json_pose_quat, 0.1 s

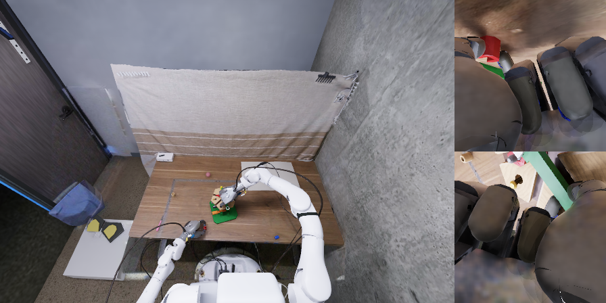R 518 56 199, 13 7 -99, 22 -98 -4, 11, tips -11 -157 231, -8 -172 231, 4 -138 136, 28 -137 128, 36 -151 114. L 418 203 14, 10 -49 -87, 99 15 3, 16, tips -51 155 218, -50 180 220, -24 140 124, -1 144 121, 16 150 113. Camera -42 73 1317, 67 -2 -74, -2 -100 1
{"right": {"position": [0.518, 0.056, 0.199], "rotation": [0.030, -0.992, -0.107, -0.067], "gripper": 0.011, "thumb": [-0.011, -0.157, 0.231], "index": [-0.008, -0.172, 0.231], "middle": [0.004, -0.138, 0.136], "ring": [0.028, -0.137, 0.128], "little": [0.036, -0.151, 0.114]}, "left": {"position": [0.418, 0.203, 0.014], "rotation": [0.203, 0.632, 0.731, -0.158], "gripper": 0.016, "thumb": [-0.051, 0.155, 0.218], "index": [-0.050, 0.180, 0.220], "middle": [-0.024, 0.140, 0.124], "ring": [-0.001, 0.144, 0.121], "little": [0.016, 0.150, 0.113]}}

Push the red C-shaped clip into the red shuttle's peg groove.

{"right": {"gripper": 0.000}, "left": {"position": [0.420, 0.203, 0.038], "gripper": 0.000}}
